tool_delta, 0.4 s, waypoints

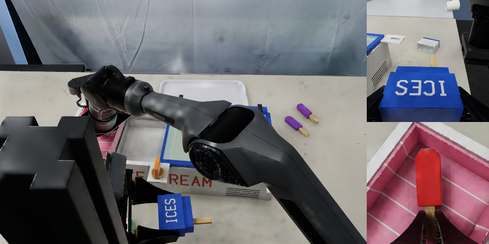R -191 522 558, -24 87 44, 87 0 49, 8. L -24 464 293, 96 27 11, 10 4 -99, 63. Camera 592, 0 66 75, 100 0 0

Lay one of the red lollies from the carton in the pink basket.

R501499498500500500492 L500500500500500500460
